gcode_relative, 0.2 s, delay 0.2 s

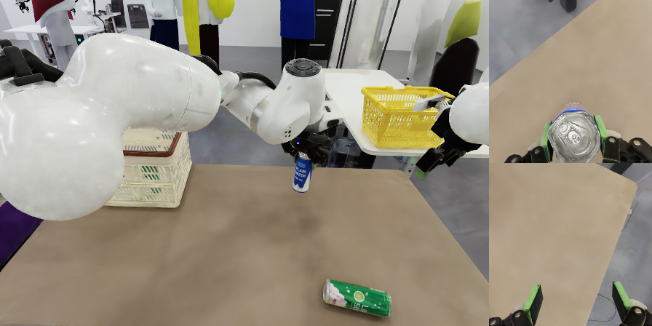R 465 -456 217, 30 -4 -95, 40 -90 17, 88. L 574 -162 154, 36 -22 -91, -53 -85 -1, 54. Camera -89 15 612, 82 0 -58, 2 -100 2

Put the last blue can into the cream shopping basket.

T2 G91 G1 X10.8 Y44.8 Z31.0 A0.0 B0.0 C0.0 S13.5
